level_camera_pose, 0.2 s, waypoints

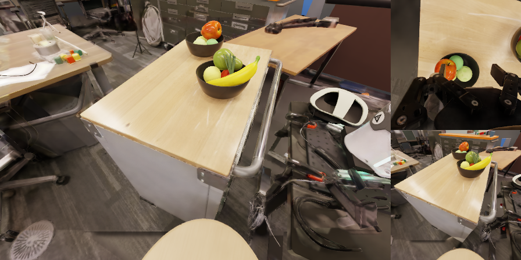R 132 97 729, 0 100 0, -25 0 -97, 83. Camera 310, -1 75 67, 100 1 0
R533524432500600500475500403083

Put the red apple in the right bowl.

done
